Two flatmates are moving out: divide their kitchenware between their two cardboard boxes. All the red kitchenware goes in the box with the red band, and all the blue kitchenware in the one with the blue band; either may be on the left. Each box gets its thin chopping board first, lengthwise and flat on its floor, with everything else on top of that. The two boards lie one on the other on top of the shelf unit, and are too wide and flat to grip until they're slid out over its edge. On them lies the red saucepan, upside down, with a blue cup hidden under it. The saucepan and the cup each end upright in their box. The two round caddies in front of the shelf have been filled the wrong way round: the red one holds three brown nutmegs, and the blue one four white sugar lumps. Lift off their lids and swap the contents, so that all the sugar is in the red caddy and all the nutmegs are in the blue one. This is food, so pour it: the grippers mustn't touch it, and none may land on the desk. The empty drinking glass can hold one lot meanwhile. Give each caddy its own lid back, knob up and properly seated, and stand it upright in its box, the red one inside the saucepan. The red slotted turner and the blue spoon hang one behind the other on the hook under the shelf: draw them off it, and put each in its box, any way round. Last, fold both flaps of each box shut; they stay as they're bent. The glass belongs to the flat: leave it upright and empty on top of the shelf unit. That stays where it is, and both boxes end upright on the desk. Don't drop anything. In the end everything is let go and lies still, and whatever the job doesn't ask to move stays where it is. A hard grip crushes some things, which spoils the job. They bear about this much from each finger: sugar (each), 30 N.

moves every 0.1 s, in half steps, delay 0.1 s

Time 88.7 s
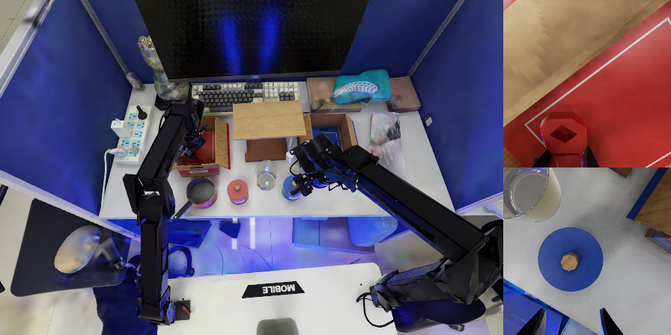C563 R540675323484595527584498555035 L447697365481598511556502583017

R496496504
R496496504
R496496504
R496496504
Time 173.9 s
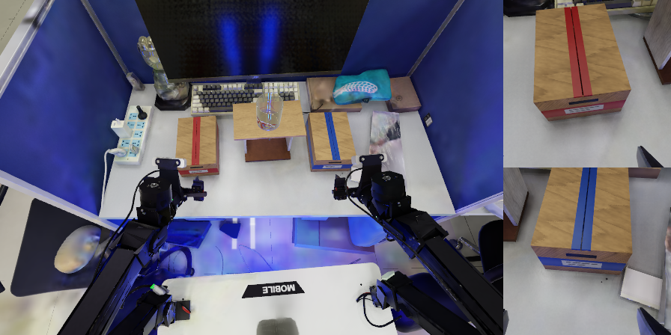C563 R572666323495564577600498508087 L452661323506557582600503491088

R503466516514504503500 L502492502
R503462520516504503500 L504490502
R501462520516504503500 L504488504
R501462520516504503500 L502488504
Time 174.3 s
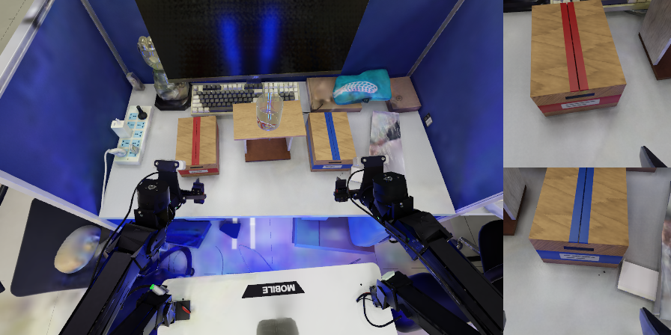C563 R572666323495564576600498508087 L452661323506557582600503491088

R501468516514504501500 L502488504
R501480510510502501500 L502490504
R500490506 L502492502
R500496504 L502496502
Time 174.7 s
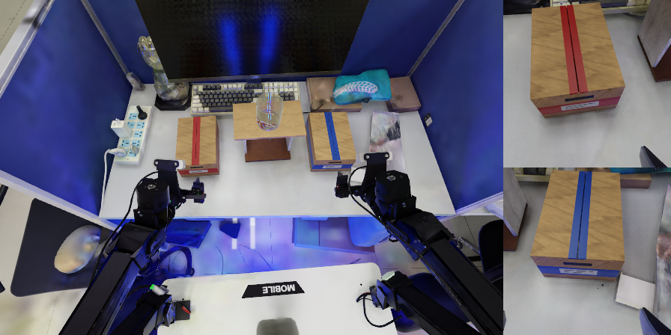C563 R572662325496559581600499506087 L452660323506557582600502491088

hold
hold
hold
hold
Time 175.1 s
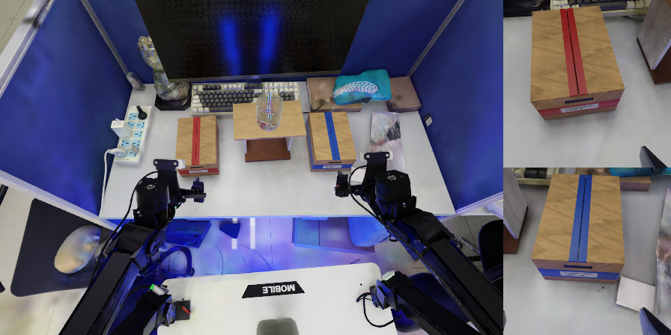C563 R572662325496559581600499506087 L452660323506556583600502491088

hold
hold
hold
hold
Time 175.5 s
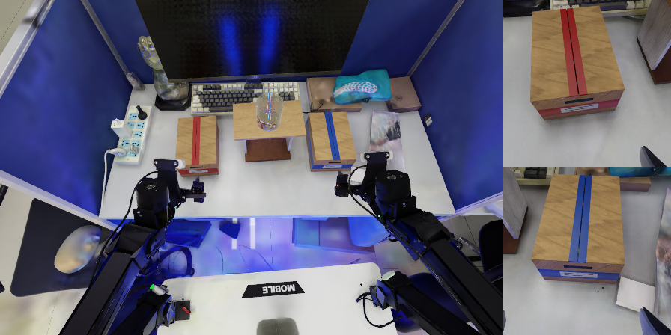C563 R572662325496559581600499506087 L452660323506556583600502491088

hold
hold
hold
hold
